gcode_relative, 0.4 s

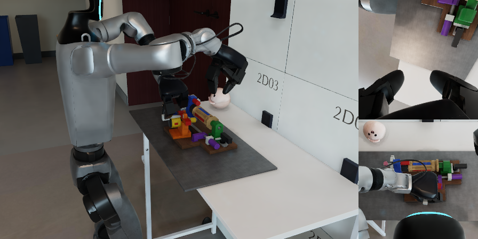R 331 -162 222, -23 -7 -97, 94 26 -24, 34, tips -16 63 128, -17 106 125, -50 44 59. L 238 10 93, -7 2 -100, -17 -99 -1, 13, tips 7 73 121, 9 93 127, 46 41 54. Camera -90 -920 514, 34 85 -40, 93 -37 1

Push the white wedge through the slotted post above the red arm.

T1 G91 G1 X0.0 Y0.0 Z0.0 A0.0 B0.0 C0.0 S40.3
T2 G91 G1 X1.2 Y-8.2 Z0.5 A-0.2 B0.3 C3.1 S0.0
